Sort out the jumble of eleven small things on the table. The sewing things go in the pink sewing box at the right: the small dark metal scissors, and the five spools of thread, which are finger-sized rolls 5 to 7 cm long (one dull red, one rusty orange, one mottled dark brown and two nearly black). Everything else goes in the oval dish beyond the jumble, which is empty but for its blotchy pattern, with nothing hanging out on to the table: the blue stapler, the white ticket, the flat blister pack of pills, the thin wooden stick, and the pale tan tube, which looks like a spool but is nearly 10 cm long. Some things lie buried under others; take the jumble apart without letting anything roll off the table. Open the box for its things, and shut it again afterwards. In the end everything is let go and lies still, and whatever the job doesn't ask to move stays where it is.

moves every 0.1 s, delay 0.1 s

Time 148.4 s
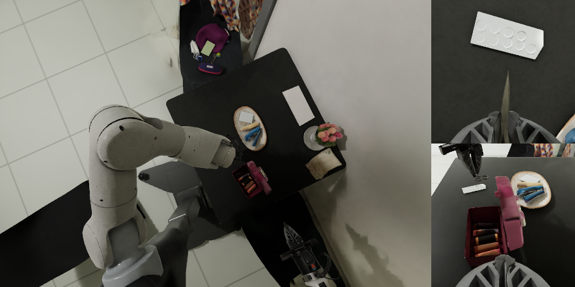C586 R570681184463550579591500542000e531661088 L514709255514599509541486590006e456584261

L515498468501499497494
L514498469501499497494
L515498470502498497494
L515499469502498497494
L516499469501499496494
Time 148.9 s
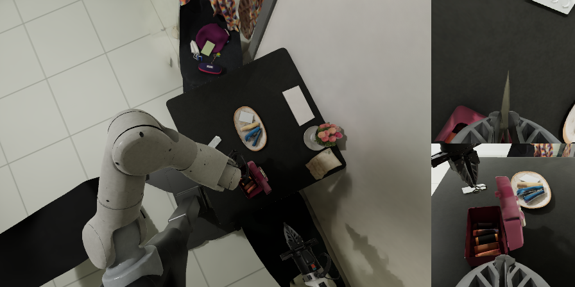C586 R570681184463550579591500542000e531661088 L522708240520597513537480591006e465585258

L515499469501499496494
L515499470502498497494
L515499469502498497494
L518503472502498496494
L520508474502498495494e524515490
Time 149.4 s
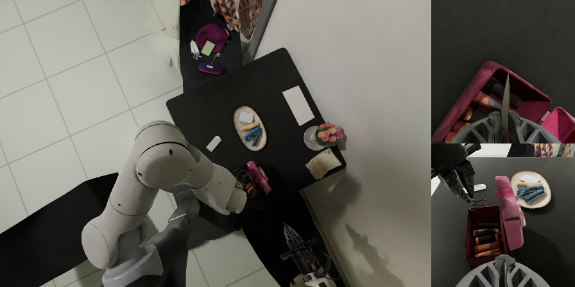C586 R570681184463550579591500542000e531661088 L531708224526595517532475591006e476588252

L520516486502498495494e521522494
L516520495501498497494
L512516501501498498494
L508514502
L504514502
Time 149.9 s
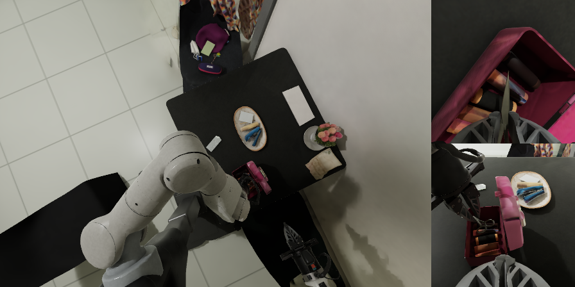C586 R570681184463550579591500542000e531661088 L538716221531593520528471592006e485595249

L502513502
L503510502
L503508502
L502506501
L502505501
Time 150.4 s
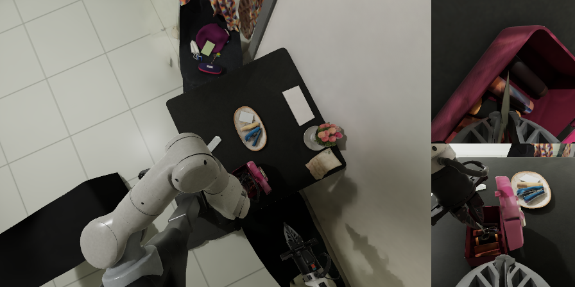C586 R570681184463550579591500542000e531661088 L538721221531593520528471592006e487599248

L503506502
L503507502
L502506501
L501503501500500500514
L501501501500500500508
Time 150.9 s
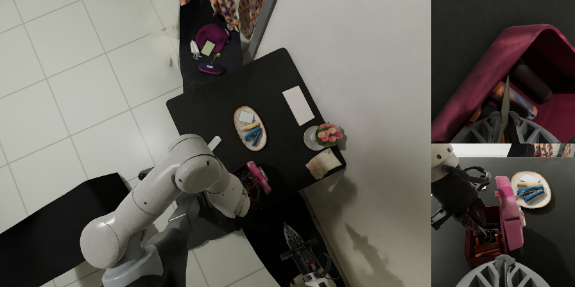C586 R570681184463550579591500542000e531661088 L539723222531593520528471592009e488601248

hold
hold
hold
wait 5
L498490499
L496481497
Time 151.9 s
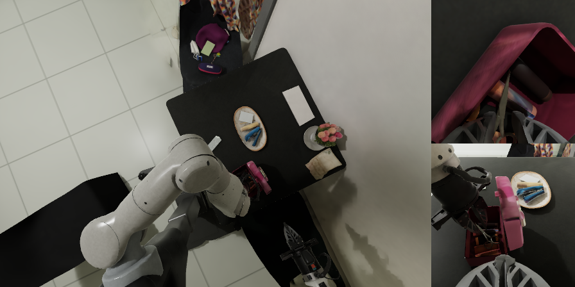C586 R570681184463550579591500542000e531661088 L539722222530593520528471592014e486599248

L492470495499495500500
L488466494497491501500
L486472501495487501535
L483480509495483501535
L482490518495482502521
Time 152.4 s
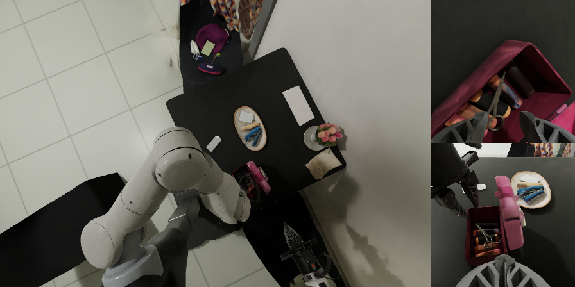C586 R570681184463550579591500542000e531661088 L532709223524595521509477597045e478593253

L483496523494484502500e473503521
L483500528494484502500e470507522
L482502529495484502500
L483502530495484502500
L484502531495484502500
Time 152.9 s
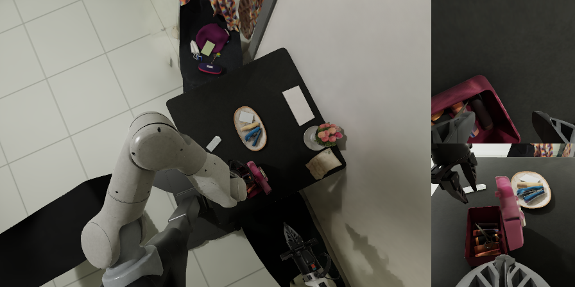C586 R570681184463550579591500542000e531661088 L523709237514598516480487597048e465594262

L485502531495484502500
L485502531495484502500
L485502532496483501500e470511512
L485502531496483501500e470513511
L484503530494484502500
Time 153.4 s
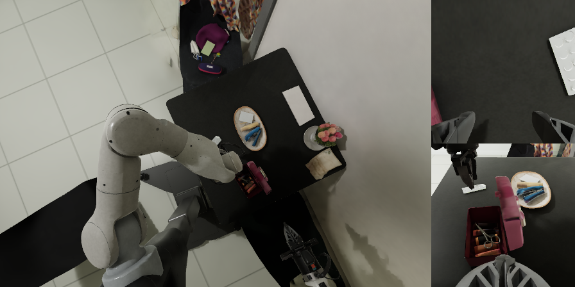C586 R570681184463550579591500542000e531661088 L514711253506599510452494588048e451597268

L485502530495485502500
L492500520498490501500
L493500515498492501500
L492500516497491501500
L492501518498491500500
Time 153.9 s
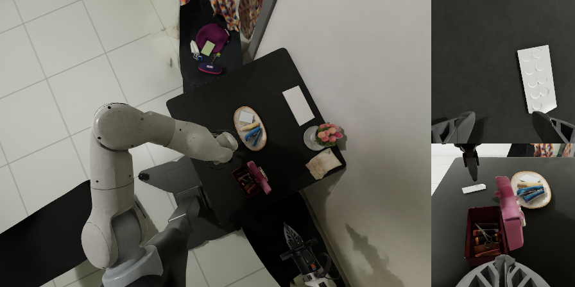C586 R570681184463550579591500542000e531661088 L508712264501600504436498577048e443600270

L494500514498494500500
L495500511498495501500
L498499510499495500500
L497500508499496500500e493506502
L497500506499497500500e493506501
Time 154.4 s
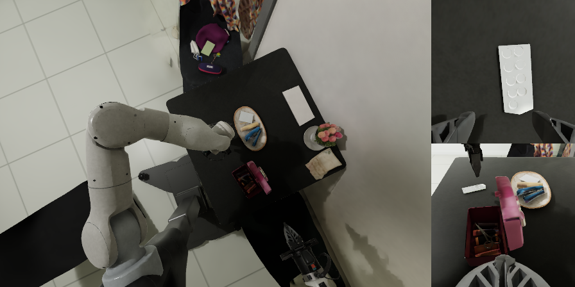C586 R570681184463550579591500542000e531661088 L505713269500600502430499571048e440602270

L497500505499497500500
L497500505499497500500
L498500506499497500500
L499499504
hold
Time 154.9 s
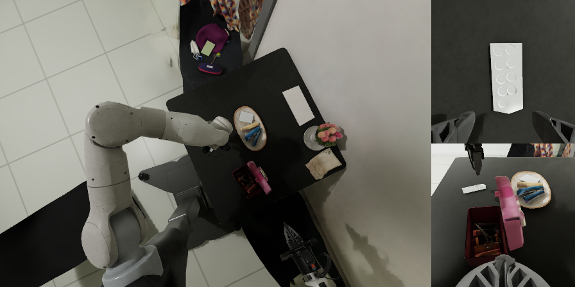C586 R570681184463550579591500542000e531661088 L504713272500600500426500567048e438604271

hold
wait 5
L496509496500499500500
L492518493500498500500
L490528492
L492531494500499501500
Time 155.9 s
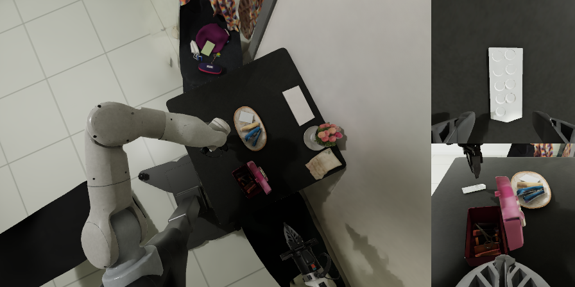C586 R570681184463550579591500542000e531661088 L502719270501600500425501566048e439605271

L495529498
L498525500
L500518502e507510501
L500512502e503509501
L500506501500499500460
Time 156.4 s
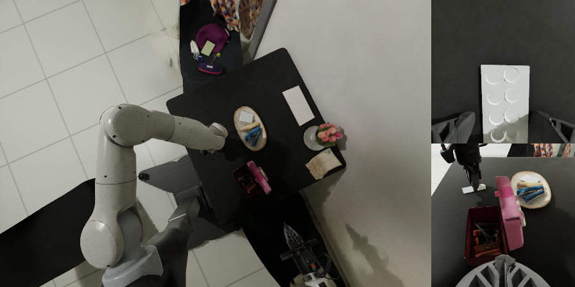C586 R570681184463550579591500542000e531661088 L501730269500600500424500565048e443609272

L500502501500500500460
L500501500500500500465
L500501500500500500466
L500501500500500500466
L500496500
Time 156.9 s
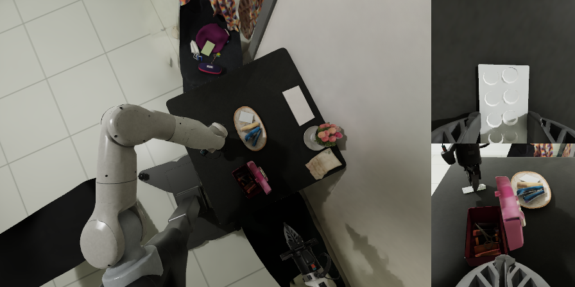C586 R570681184463550579591500542000e531661088 L501730269500600500424500565035e443610272

L500490500
L501482499
L501478499
L501471499
L501466499
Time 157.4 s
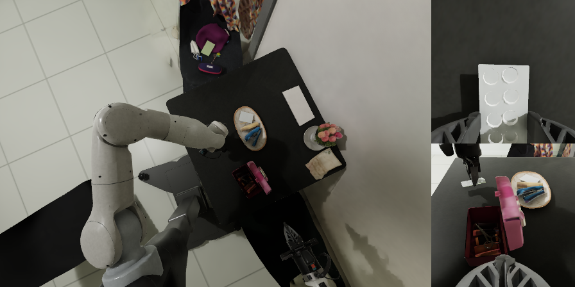C586 R570681184463550579591500542000e531661088 L500721270499600500424499565035e438608272

L502471498
L501479498e485501499
L500490498e490503500
L502497499
hold
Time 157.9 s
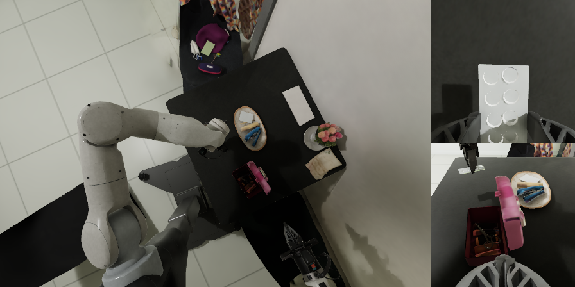C586 R570681184463550579591500542000e531661088 L501712269500600500424500565035e433607271

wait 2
L508500506501502499490
L517500513501503499490
L523500520502503499490
L525501522502504499490
L526501523503504499490
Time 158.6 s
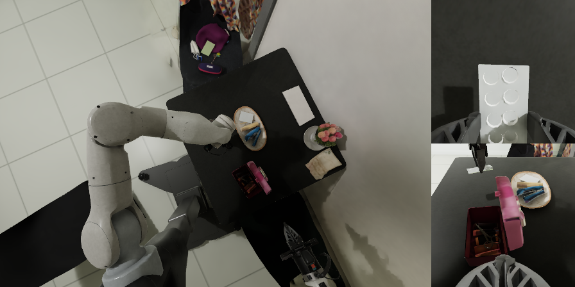C586 R570681184463550579591500542000e531661088 L510712275502600501428500570035e440606271

L526501523503504499490
L525501523502504498490e521507498
L525500524502504498490e520508498
L526501523502504499490
L527500523503504499490
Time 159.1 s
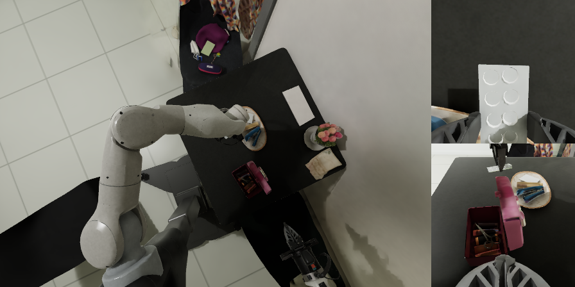C586 R570681184463550579591500542000e531661088 L522712285504600504434500575035e452607270

L525500524503503499490
L525501523502503498490
L526502523502504498490
L525502524503504499490
L522507522503504499490
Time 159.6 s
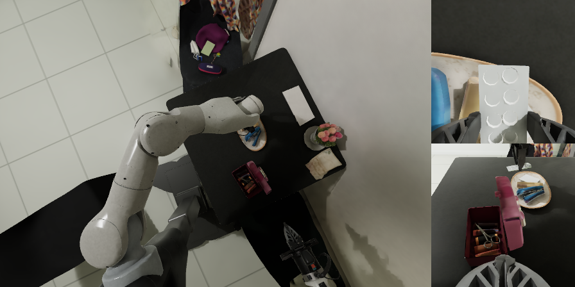C586 R570681184463550579591500542000e531661088 L537713296507599507441499581035e466612266

L518511518503504498490
L511511513502503499490
L505511507
L502512504
L501512503
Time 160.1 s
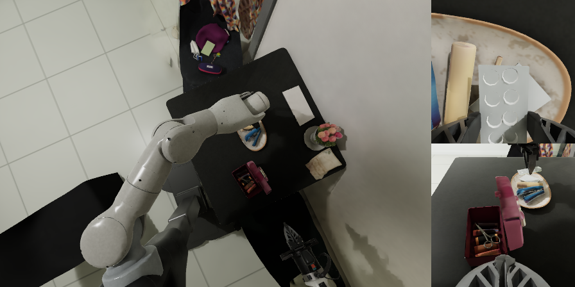C586 R570681184463550579591500542000e531661088 L543719301509599509445498583035e474619262

L501510502501501499490
L500508502e506500496
L500506500e507498495
L501502502
L501503503
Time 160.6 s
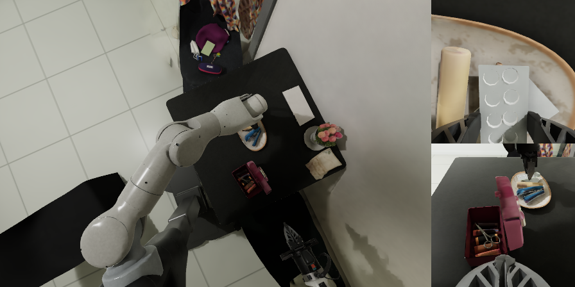C586 R570681184463550579591500542000e531661088 L543723301510599509445498584035e476621260

L501506502
L500506501
L500502501501500500514
L500500501501500500510
L500500500500500500507
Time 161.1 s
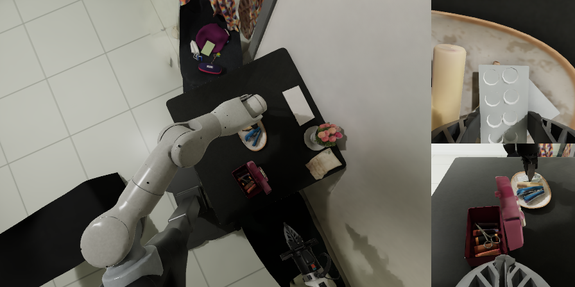C586 R570681184463550579591500542000e531661088 L543725302510599510445497584044e477622259

hold
hold
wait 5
L501490500
L501480500
L503472493499500500460
